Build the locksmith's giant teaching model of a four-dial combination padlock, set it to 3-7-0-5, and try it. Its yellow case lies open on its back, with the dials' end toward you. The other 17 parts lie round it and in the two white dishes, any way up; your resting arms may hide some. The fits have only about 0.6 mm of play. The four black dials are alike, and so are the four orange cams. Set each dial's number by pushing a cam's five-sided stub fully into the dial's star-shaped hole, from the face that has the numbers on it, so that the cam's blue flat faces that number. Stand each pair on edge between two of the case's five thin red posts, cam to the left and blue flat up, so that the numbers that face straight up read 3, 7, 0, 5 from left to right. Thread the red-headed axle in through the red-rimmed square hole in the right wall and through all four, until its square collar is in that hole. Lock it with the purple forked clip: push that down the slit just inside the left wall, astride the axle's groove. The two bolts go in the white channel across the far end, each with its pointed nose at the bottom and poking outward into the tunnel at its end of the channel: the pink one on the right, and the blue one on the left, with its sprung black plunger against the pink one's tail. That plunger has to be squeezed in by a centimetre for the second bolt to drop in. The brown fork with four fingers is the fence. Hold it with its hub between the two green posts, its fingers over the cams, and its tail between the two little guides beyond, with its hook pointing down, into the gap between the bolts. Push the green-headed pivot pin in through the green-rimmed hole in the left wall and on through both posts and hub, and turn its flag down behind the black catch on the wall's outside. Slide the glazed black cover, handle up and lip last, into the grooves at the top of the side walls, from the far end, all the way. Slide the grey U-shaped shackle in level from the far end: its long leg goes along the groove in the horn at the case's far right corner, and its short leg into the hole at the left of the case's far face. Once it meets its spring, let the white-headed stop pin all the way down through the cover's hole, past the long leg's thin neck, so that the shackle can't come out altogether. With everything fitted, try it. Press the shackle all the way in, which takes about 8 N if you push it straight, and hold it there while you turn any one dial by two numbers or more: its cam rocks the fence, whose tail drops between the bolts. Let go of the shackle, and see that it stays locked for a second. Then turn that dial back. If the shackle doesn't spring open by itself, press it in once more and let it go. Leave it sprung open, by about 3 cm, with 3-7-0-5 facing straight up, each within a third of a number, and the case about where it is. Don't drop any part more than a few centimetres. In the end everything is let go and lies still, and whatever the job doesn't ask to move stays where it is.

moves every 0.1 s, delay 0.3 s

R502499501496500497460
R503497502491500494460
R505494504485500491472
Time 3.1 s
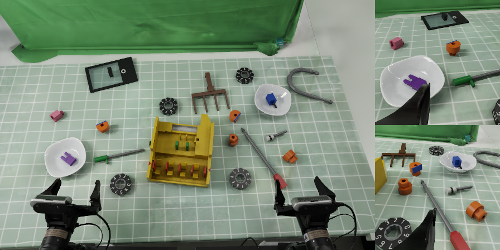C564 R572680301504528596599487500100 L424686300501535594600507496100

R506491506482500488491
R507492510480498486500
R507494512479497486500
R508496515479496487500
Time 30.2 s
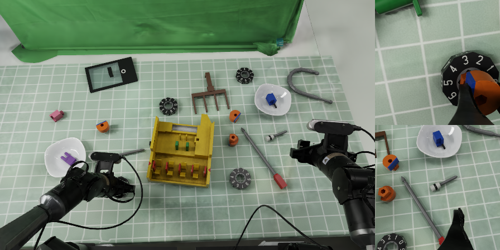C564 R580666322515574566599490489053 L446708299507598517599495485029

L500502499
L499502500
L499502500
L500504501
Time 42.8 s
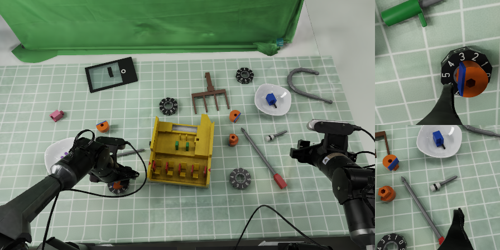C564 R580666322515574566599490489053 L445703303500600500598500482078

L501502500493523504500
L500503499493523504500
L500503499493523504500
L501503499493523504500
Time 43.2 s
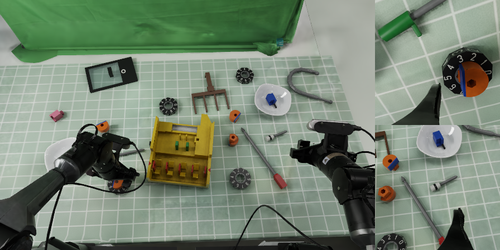C564 R580666322515574566599490489053 L445702304496600495592502462081

L501502500493523504500
L501502500494520504500
L500502499494518503500
L500503498495512502500
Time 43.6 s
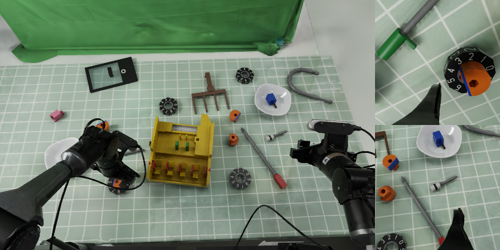C564 R580666322515574566599490489053 L444702305491599491581502441081

L500503498497507501500
L501504498498503501500
L501504498498502501500
L501503498
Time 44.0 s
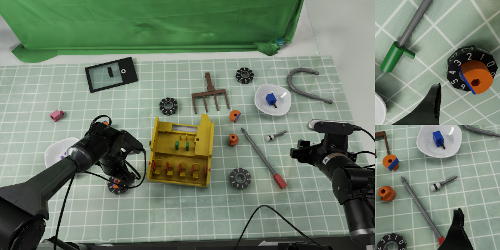C564 R580666322515574566599490489053 L444702306488599489571501430081

L501503498
L501503499
hold
hold
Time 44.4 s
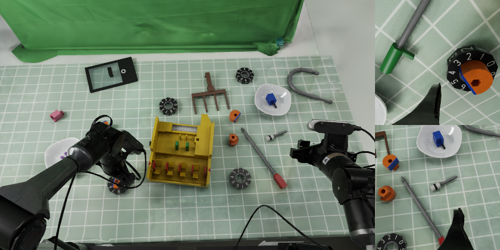C564 R580666322515574566599490489053 L444702305487598489571501429081

hold
hold
hold
L499506499
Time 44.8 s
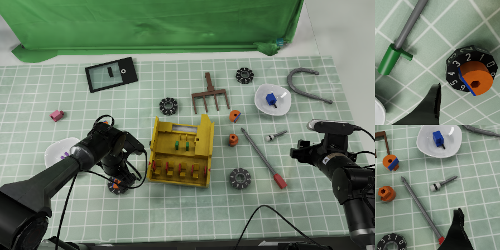C564 R580666322515574566599490489053 L444703305486598488570501429081

L499513498
L498519498
L498521497501501500500
L498520498
L498513498
L499511498
L498510498
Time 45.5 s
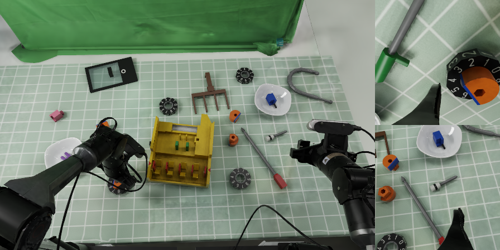C564 R580666322515574566599490489053 L444707305486598487570501428081

L498512498
L498512498
L498511498
L498511497
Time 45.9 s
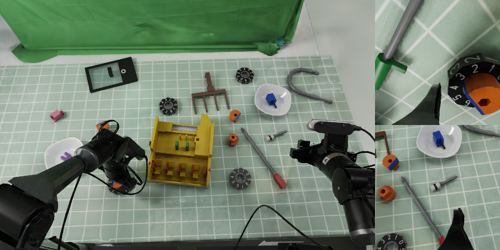C564 R580666322515574566599490489053 L444711304486598488569501428081

L498508498
L498506498
L498504498
L498503498
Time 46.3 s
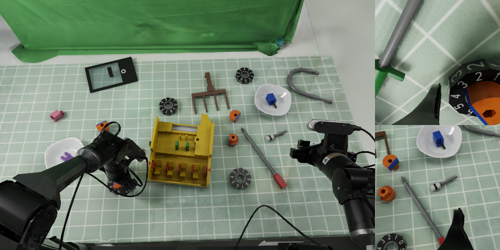C564 R580666322515574566599490489053 L444713304486598488569501428081

L498503498
L498503498
L498502499500499499460
L499501500501499499460
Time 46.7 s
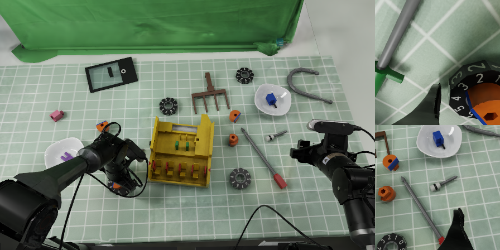C564 R580666322515574566599490489053 L444714304486598488569501428081

L500500500501499500460
L500500500500499500460
L500500500500499499460
L500500500500500499460
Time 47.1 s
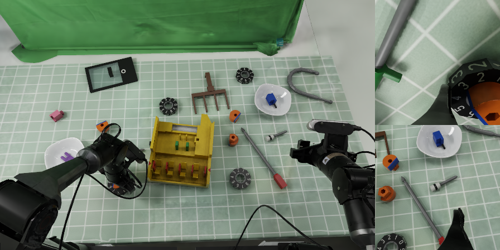C564 R580666322515574566599490489053 L443714303486598488569501428063

hold
hold
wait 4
L500491500
L501482500500499500490
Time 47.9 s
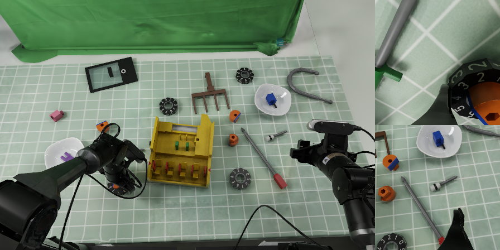C564 R580666322515574566599490489053 L443714303486598488569501428063

L506472503502495498490
L511465507504491496490
L519466510505485492490
L523470512505480490490
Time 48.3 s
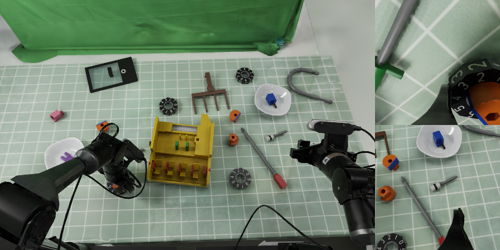C564 R580666322515574566599490489053 L443711304487599489569501428063

L526473511504477488490
L527475510503477488490
L527475509502477488490
L527475509501477487490
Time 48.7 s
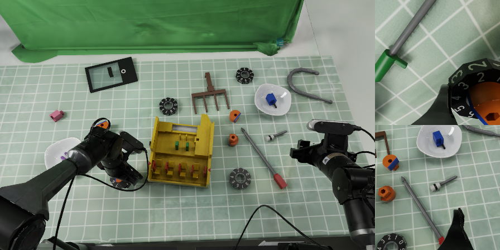C564 R580666322515574566599490489053 L449704307498600493581498442063

L527474509500476487490
L527474508499476487490
L527474508498477487490
L526474507497477486490
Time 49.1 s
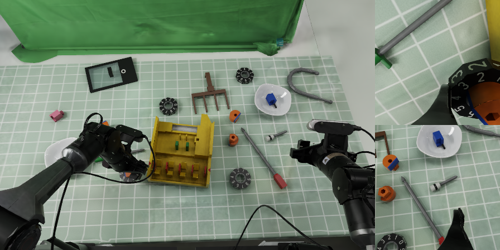C564 R580666322515574566599490489053 L457698309512599496592488463063

L526473507496477486490
L526473507496478486490
L526472506495478486490
L525472506494479486490
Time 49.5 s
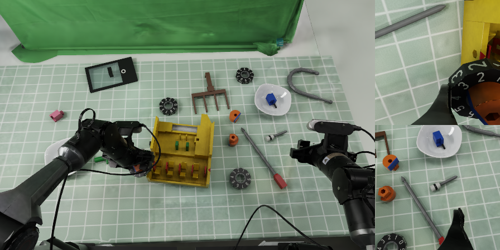C564 R580666322515574566599490489053 L465693311525597498596475488063

L524472506493479485490
L524472506492479485490
L523472505492480486490
L523471504491480486490
